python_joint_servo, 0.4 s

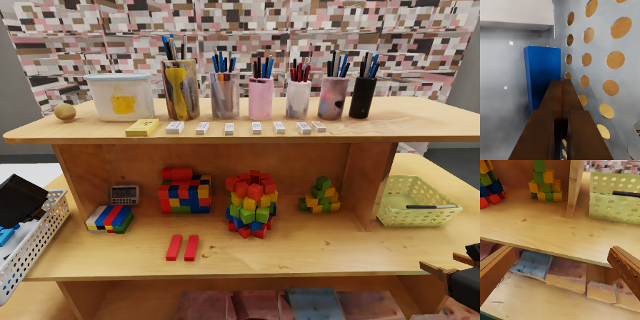R joints 138 -69 62 149 17 -108 -146, 437 -376 111, 85 24 -47, 26 -96 0, 72. L joints -46 32 51 -69 -149 62 -4, 628 559 34, 30 -50 -81, 18 -80 57, 0. Base. Camera 132 -3 482, 89 3 -45, 3 -100 -1
right.servo_j([2.404, -1.199, 1.077, 2.596, 0.301, -1.886, -2.541])
right.gripper.move(0.072)
left.servo_j([-0.803, 0.562, 0.889, -1.204, -2.596, 1.087, -0.077])
left.gripper.move(0.000)
base.move(0.000, 0.000, 0.000)

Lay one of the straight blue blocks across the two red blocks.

left.servo_j([-0.772, 0.543, 0.841, -1.154, -2.572, 1.138, -0.052])
